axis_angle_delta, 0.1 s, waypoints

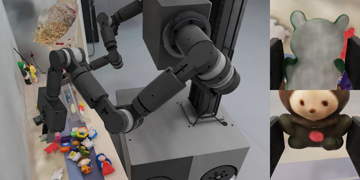R 576 -135 104, 94 8 -33, 9 -100 -1, 44. L 585 258 147, 27 13 -95, 40 -92 -1, 40. Base. Head 0 55. Camera 389 913 829, -15 -77 -62, -98 18 0

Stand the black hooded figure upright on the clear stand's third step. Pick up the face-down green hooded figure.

right position: 0.0 -0.1 -1.1; rotation: 0.57 0.68 -0.45 1.0; gripper: 4.0
left position: 0.0 0.0 -0.1; rotation: 0.80 0.11 -0.59 0.2; gripper: 3.6
base: 0.0 0.0 0.0
head: 0.0 -0.1
